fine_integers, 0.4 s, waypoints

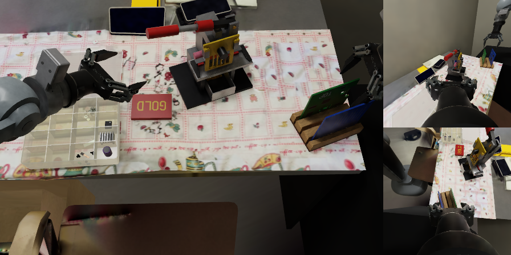R 567 -374 164, 3 29 -96, 100 2 4, 87. L 628 110 206, 61 -61 -50, -76 -64 -13, 97. Camera 111 13 876, 47 -3 -88, -7 -100 0
56671,-37371,16419,-20467,-21085,-3418,8686,62797,11004,20638,22087,-11299,13594,9719

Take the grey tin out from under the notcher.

59053,-28781,15274,-24360,-16427,-5009,8837,64095,11186,13448,20951,-15708,9722,9728
